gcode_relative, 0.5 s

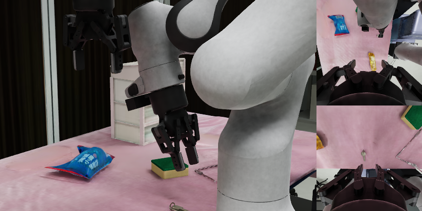R 241 92 108, -34 -2 -94, 3 -100 1, 42. L 328 258 311, -2 -3 -100, -100 -6 2, 85. Camera -358 930 448, 61 -76 -21, -78 -63 0

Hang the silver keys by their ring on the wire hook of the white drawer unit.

T1 G91 G1 X-1.0 Y4.7 Z-8.9 A0.3 B0.3 C1.2 S42.2
